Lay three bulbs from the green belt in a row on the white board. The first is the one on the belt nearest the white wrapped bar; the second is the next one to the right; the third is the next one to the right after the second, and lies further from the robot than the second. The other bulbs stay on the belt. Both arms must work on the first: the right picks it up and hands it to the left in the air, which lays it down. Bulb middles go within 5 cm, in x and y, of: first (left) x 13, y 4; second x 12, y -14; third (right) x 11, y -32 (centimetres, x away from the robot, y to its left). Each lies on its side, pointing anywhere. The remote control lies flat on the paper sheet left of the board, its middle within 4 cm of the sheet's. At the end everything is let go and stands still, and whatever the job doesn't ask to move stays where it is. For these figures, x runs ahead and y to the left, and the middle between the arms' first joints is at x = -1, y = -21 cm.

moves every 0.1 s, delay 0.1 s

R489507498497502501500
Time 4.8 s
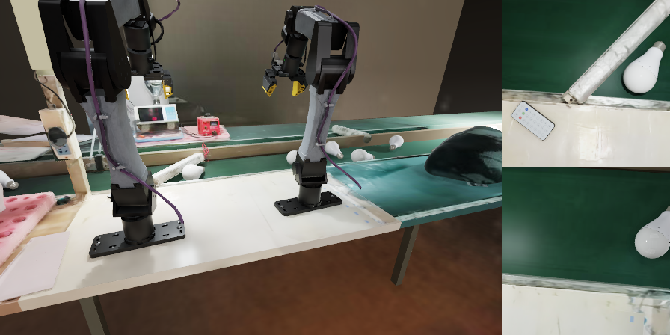C522 R530518478484588544594500535093 L422517434479588543592503540093

R478514496494505503500
R467521495491508504495
R464523496490511505495
R463523498490513505500
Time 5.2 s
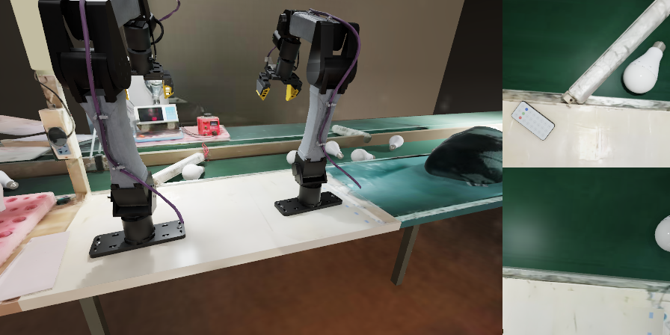C522 R522522475482591537594504534090 L422517434479588543592503540093

R475516500494512504500
R475516500494513505500
R472517499493514505500
R464522498491513505500
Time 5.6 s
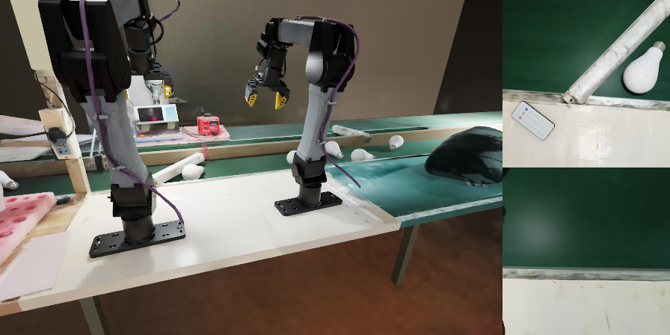C522 R513528473482594530596510525089 L422517434479588543592503540093

R472518500493511504500
R473518500493512504495
R470518498493512505495
R462522496491512505495
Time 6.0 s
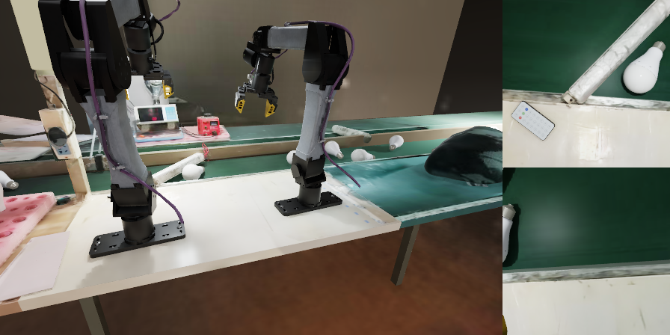C522 R503534472481595524598515516085 L422517434479588543592503540093

R471519497492510504500
R470519498492511505500
R468519496491512506500
R460522494490512507500
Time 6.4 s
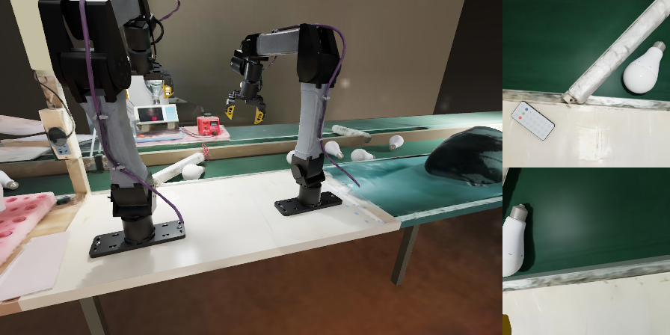C522 R494541471481596519598518506082 L422517434479588543592503540093

R467519494491509506500
R467520493490509506500
R465520493490510507500
R459524491488511507500
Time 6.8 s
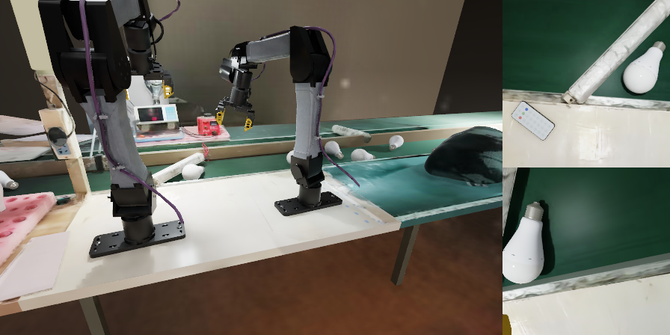C522 R484547470479597513598522496082 L422517434479588543592503540093

R467520492490509506500
R467520492489509506500
R466521491489510507500
R460526490487510507500
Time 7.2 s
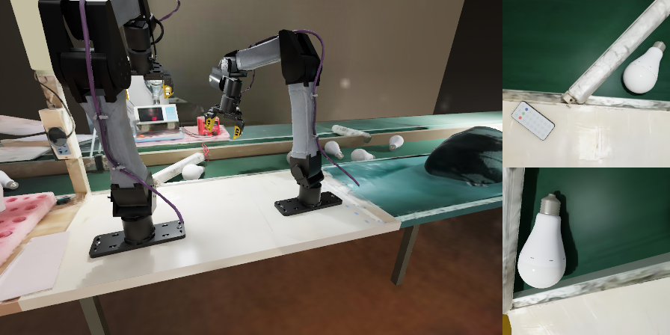C522 R475553468476597507596525486082 L422517434479588543592503540093

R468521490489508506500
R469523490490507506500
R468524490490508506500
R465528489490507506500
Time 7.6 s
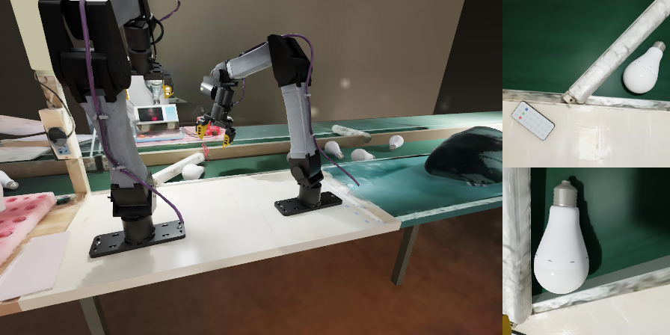C522 R466560466472596502593528476082 L422517434479588543592503540093

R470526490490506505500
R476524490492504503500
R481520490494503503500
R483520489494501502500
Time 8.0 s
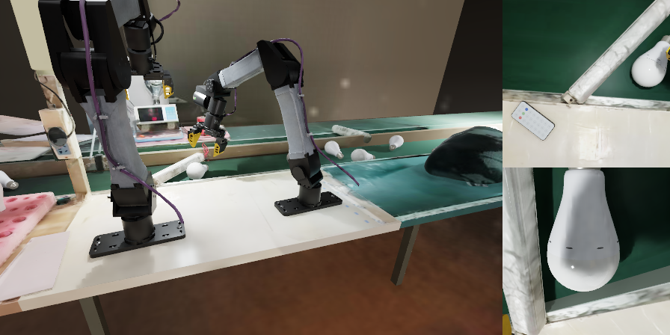C522 R458568465469595498591529470082 L422517434479588543592503540093

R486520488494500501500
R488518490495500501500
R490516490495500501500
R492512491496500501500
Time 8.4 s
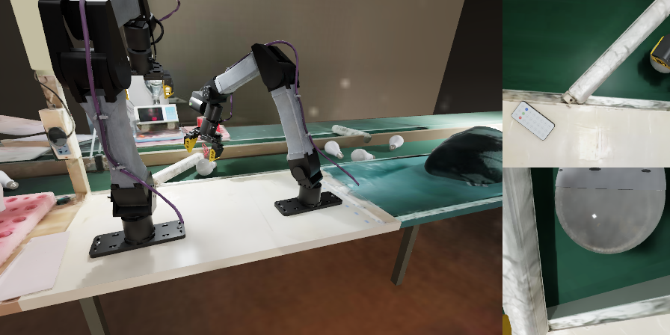C522 R454573463468595496590529469082 L422517434479588543592503540093

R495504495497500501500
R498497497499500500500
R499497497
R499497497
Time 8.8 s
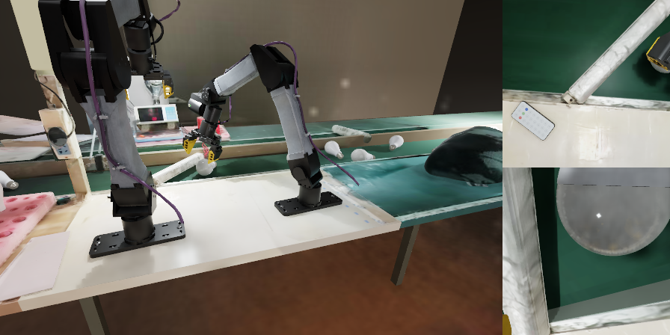C522 R453574463468595496590530468082 L422517434479588543592503540093

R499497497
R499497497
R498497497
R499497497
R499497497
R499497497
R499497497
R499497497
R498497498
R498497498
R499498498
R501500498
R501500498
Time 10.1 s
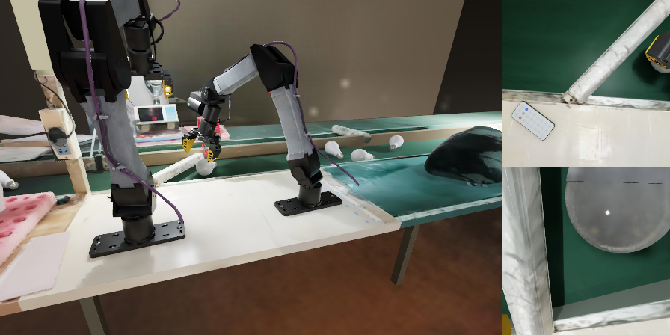C522 R453573463467594497590530469082 L422517434479588543592503540093

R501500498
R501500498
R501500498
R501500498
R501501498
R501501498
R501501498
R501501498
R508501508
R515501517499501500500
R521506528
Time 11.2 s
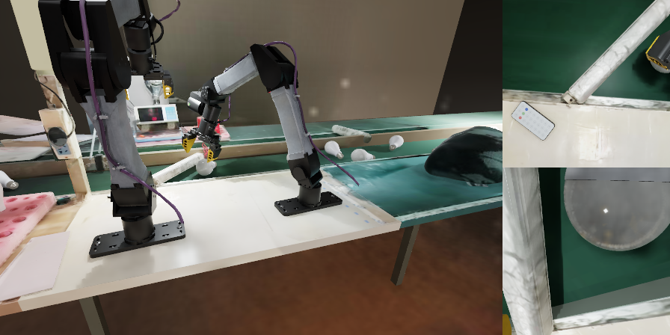C522 R453573463467594496590530468082 L422517434479588543592503540093

R525511536
R514525528
R501537516
R494531506499497501500
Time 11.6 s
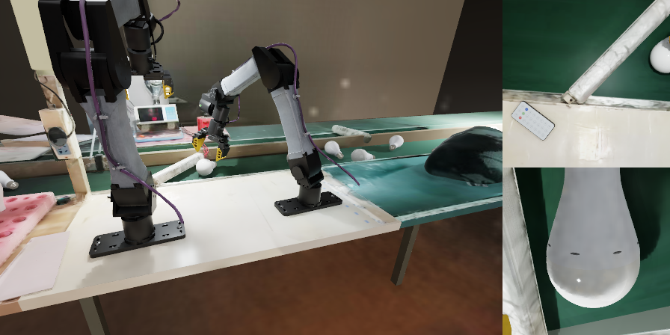C522 R460576473469595496589528464082 L422517434479588543592503540093

R489528502500497502500
R488525501502497503500
R489528499501497502500
R492531497
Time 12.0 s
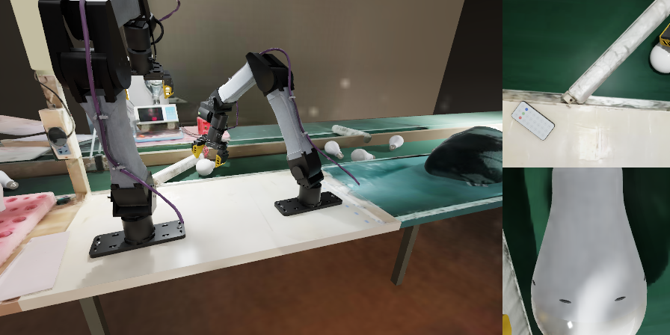C522 R458583474469595495590528465082 L422517434479588543592503540093

R495529497
R497525498
R497521499
R497518499
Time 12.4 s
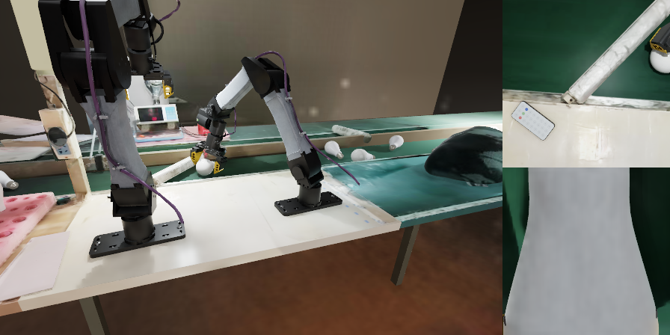C522 R457589473469595495590527466082 L422517434479588543592503540093

R498510500
R498503501501500502500
R498502501
R498502501
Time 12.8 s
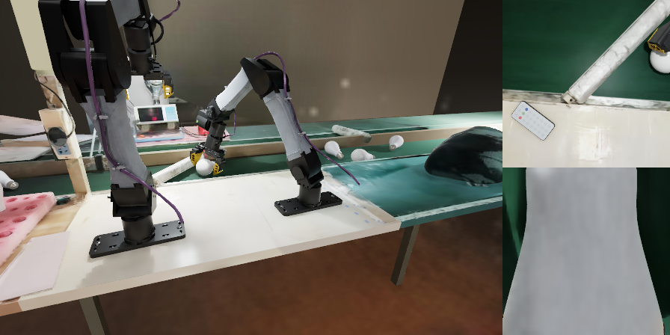C522 R456590473469595495590528466082 L422517434479588543592503540093

R498502501
R498502501
R498502501
R498502501
R499502501
R500503500
R501503499
R501502499
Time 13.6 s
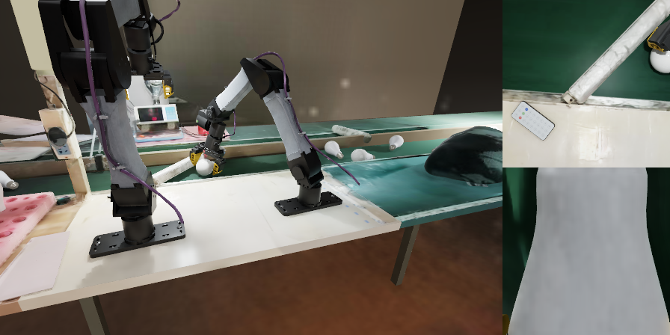C522 R455590474468595496590529467082 L422517434479588543592503540093

R501502499
R501502499
R501502499
R501502498499500500495
R501502499499500500495
R501502499499500500492
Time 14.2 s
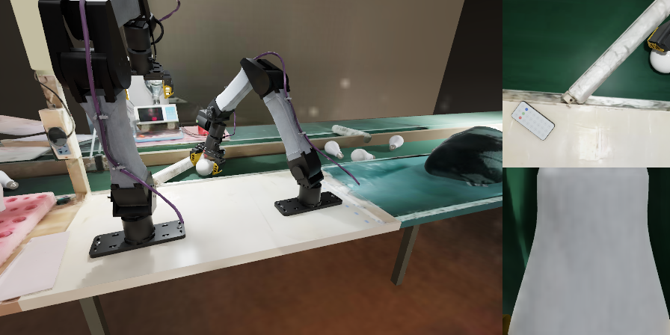C522 R455590474468595496590529467079 L422517434479588543592503540093

R501502499499500500492
R501502499499500500492
R501502499499500500492
R502502499499500500492
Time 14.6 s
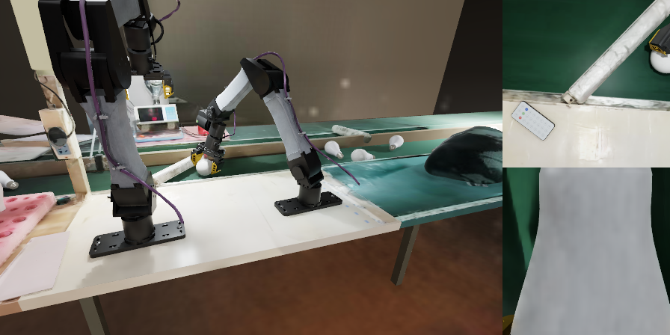C522 R455590474467594496589530467068 L422517434479588543592503540093

R502502499500500499492
R502502499500500499495
R502502499500500500495
R506491499500500499506 L502503503501501496500
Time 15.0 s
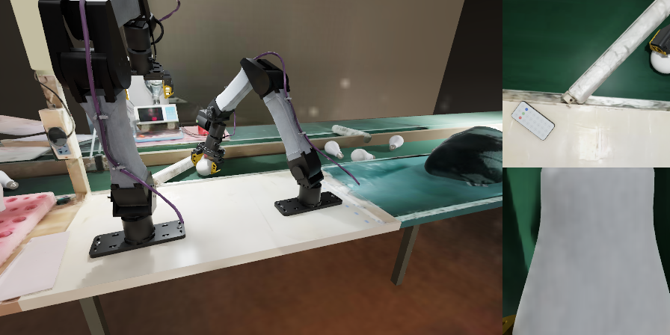C522 R455590474467594496589530467066 L422517434479588543592503540093

R511480500 L504506506501502492500
R515467500501498503500 L508512510502504485500
R518453498502495507500 L511516514504506479500
R518447498504492514500 L515518518505508476500
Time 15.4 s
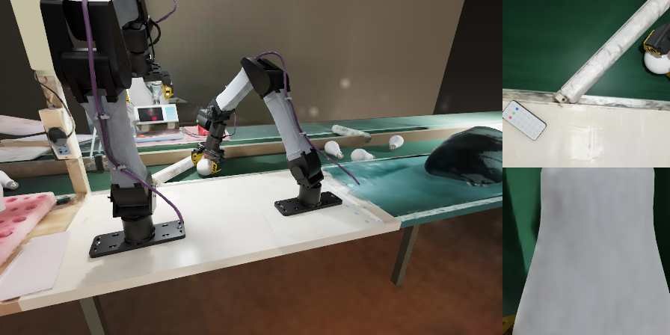C522 R456588473467594495589530467066 L422520435485589543591496540093

R516448496506489518500 L519516520506509474500
R512455492507486521500 L521513522508510473500
R506460490508485523500 L521513523508511472500
R501459491510484525500 L521513523508511472500
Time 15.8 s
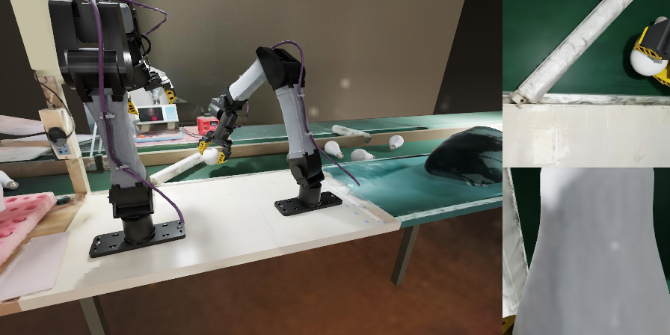C522 R463577471455589493587542473066 L425527439509589546589473536093

R497455492512484527500 L522512523509511472500
R495453491513485529500 L522511522509511472500
R495453489514485529500 L522509521509510472500
R494455486514485529500 L521508521510510472500
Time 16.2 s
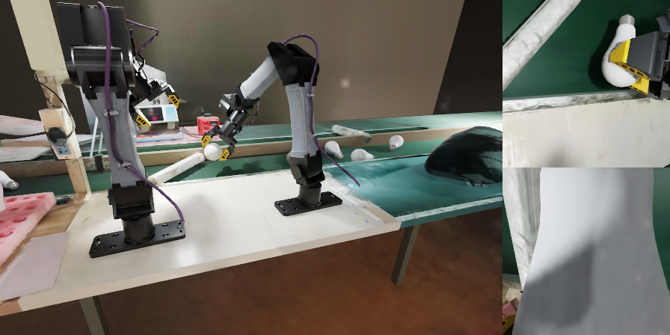C522 R465571467439578490579560485066 L430533445534581548581449530093

R494455485514484530500 L521508520510510471500
R493456484514484530500 L521507519510510471500
R494456483514485531500 L520505519510509471500
R494456483515485530500 L520503518510509471500
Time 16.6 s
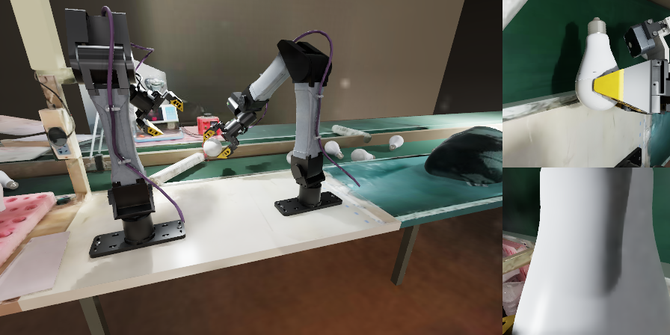C522 R465565461424564486565576496066 L435540450556568548567429522093

R494456484515486529500 L519501516510508473500
R494459490514488525500 L515497512508506477500
R496464493513491521500 L514496509506505481500
R498468495512493518500 L513495507504504485500
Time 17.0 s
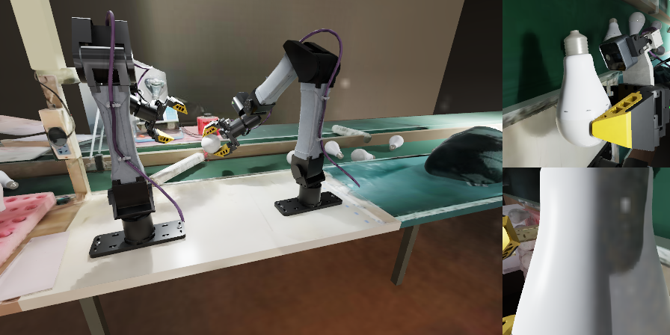C522 R464559456415549481549587506066 L439543455571551548552416514093

R499471495511494516500 L513498505502503487500
R499472496510494515500 L513500503501503488500
R500473497510495514500 L514501503500503489500
R500475498509496512500 L513500502500503490500
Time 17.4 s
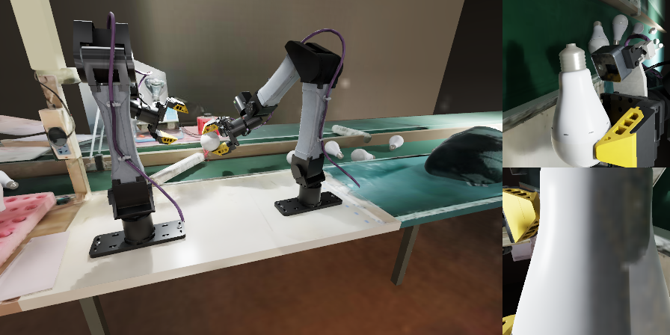C522 R464557454412542478540591510066 L441544457575545549546412511093

R499478500509497509500 L509496501500503492500
R498479503508498507500 L506492499501502494500
R498481503508498507500 L506492499501502495500
R498481503508498507500 L506492499501502495500
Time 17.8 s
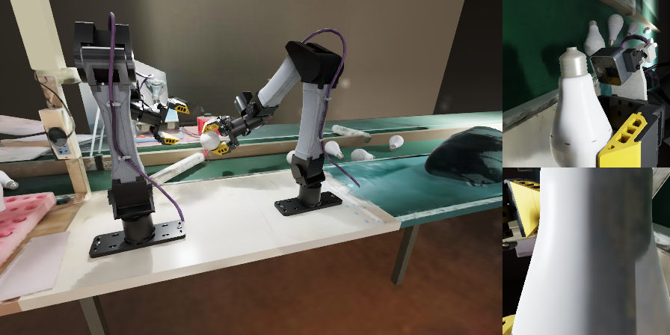C522 R464556453411539478538592511066 L442545458576543549544411510093

R498481503508498507500 L506492499501502495500
R498481503508498507500 L506493498501502495500
R498481503508498507500 L506493498501502495500
R499481502507499506500 L506493497500502495500
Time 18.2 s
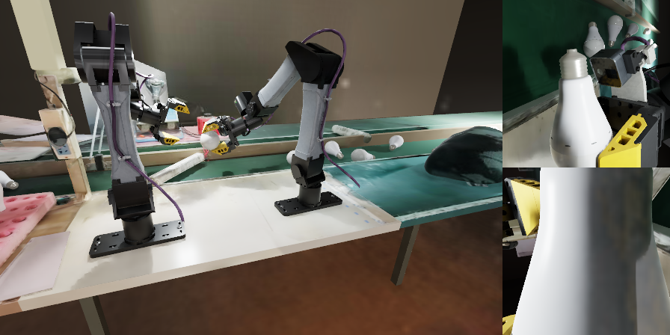C522 R464556454411539477537592512066 L442544458576543549544411510093

R499484502506499505500 L506493497500503495500
R499488502504499504500 L506493497500503495500
R499493503503500502500 L506493497500502495500
R499495503 L506493497500502495500
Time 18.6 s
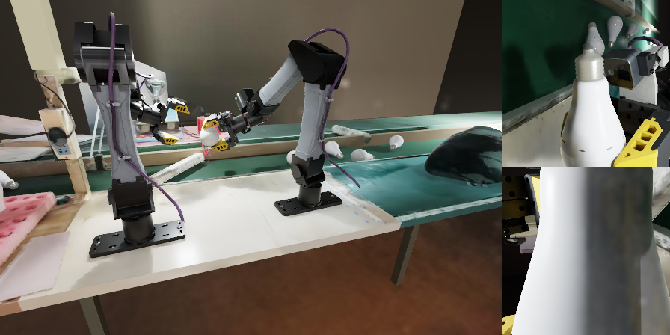C522 R463553454409536478533593516066 L441544458576543549544411510093

R499495503 L506493497500502495500
R499495503 L506493497500503495500
R500495503 L506493497500503495500
R500496503 L506494497500502496500
R499496503 L506494497500502496500
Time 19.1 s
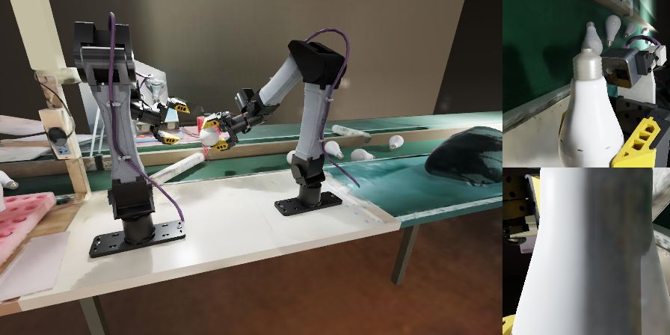C522 R463553454409536478533593516066 L442544458576542549543410509093

R499496503 L505495497499502496500
R499496503 L505495497500502496500
R499496502 L505495497499502496500
R500496502 L505495497499502496500
R500496502 L505495497499502496500
R500496502 L505495497499502496500
R500496502 L505495497499502496500
R500496502 L504496498500502497500
R500496502 L503497499
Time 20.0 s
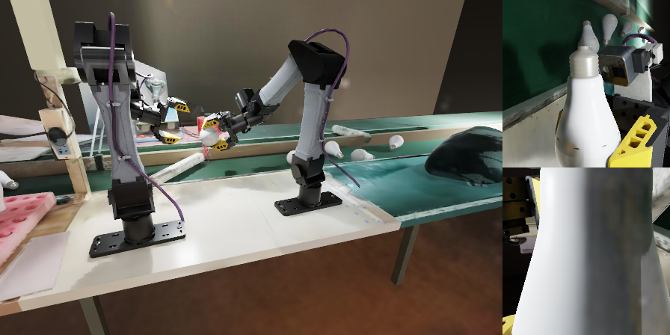C522 R463552454409536478533593517066 L442543458578540549541409509093

R499497502 L502498500
R499498502 L502498500
R499498502 L502499500
R499498502
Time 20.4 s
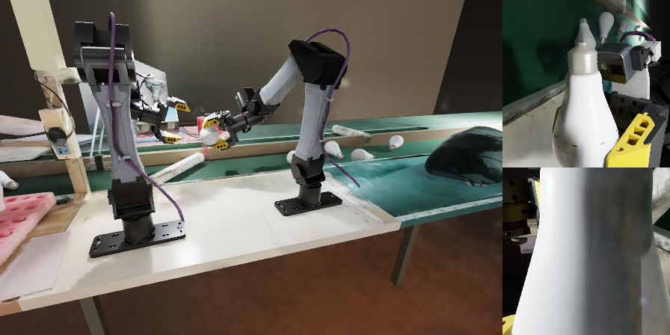C522 R463552454409536479532593517066 L443543457579539548540409509093

R499498501
R499499501
R499499501
R499499501
hold
R499499501
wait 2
R500499501 L508503505
R500500500 L517507510
L526512515
L529518519
L516515517499495501500
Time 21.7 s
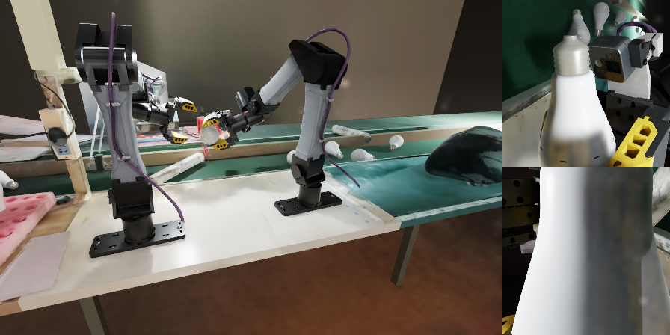C522 R463551454409535479532593518066 L451544459581538544539408507093

L512513519500494502500
L509513520500493503500
L510515518500494503500
L509519516499494503500
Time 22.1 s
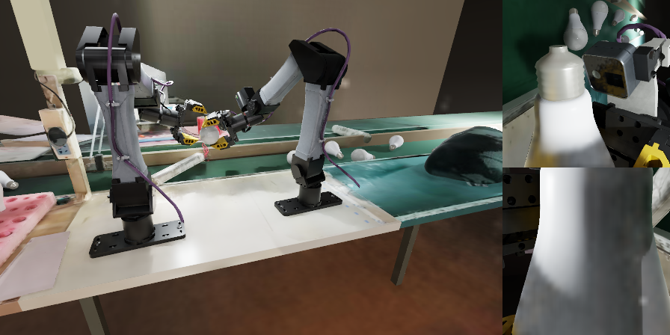C522 R463551454409535479532593518066 L458546463582537544538408506093

L503520514498493503500
L501520513498493503500
L501519511499494503500
L500518510499494503500
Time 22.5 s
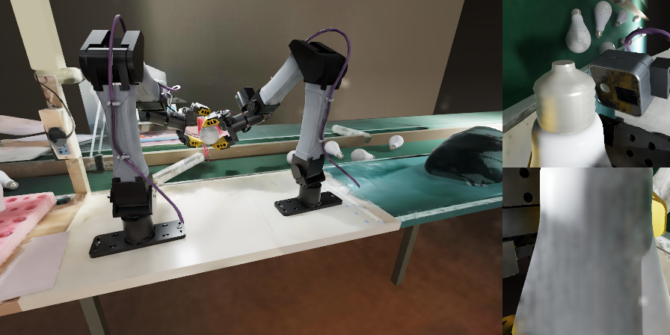C522 R463551454409535479532593518066 L461549465581538544539408508093

L499515508499494502500
L496510507500494502500
L495505506501495502500
L494502506502496502500
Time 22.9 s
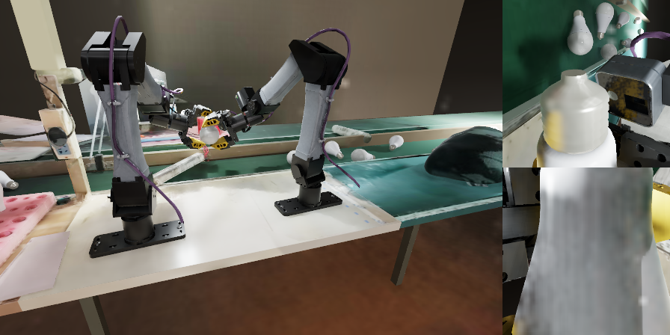C522 R463551454409535479532593518066 L462550466581538544539408509093

L495503505501496502500
L495503505501496502500
L494503505501496502500
L495503505501496502500
L495503505501496502500
L495503505501496502500
L495503505501496502500
L495503505501496502500
L495503505501496502500
L495503504501497502500
